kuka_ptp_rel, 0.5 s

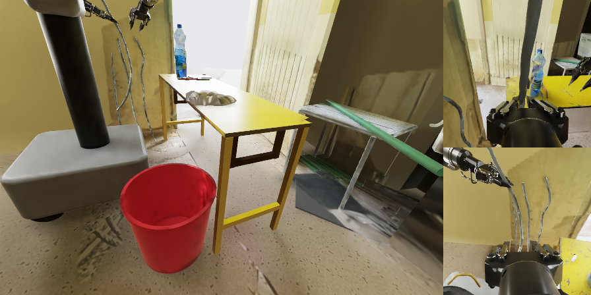R joints 22 71 -75 103 68 -23 -24, 264 242 256, -29 72 -63, 95 30 -9, 41. L joints 149 -78 -86 -125 -54 -6 41, 177 442 293, 91 -12 -41, -11 -99 5, 17. Camera 176 -1029 199, 42 78 -47, 90 -43 7

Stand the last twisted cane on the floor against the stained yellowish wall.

R: PTP_REL {A1 0.39, A2 -2.37, A3 -1.49, A4 1.30, A5 0.07, A6 2.82, A7 0.52}
R: GRIP(41.3)
L: PTP_REL {A1 0.73, A2 -1.83, A3 7.83, A4 0.96, A5 5.39, A6 -3.68, A7 -11.12}
L: GRIP(0.0)
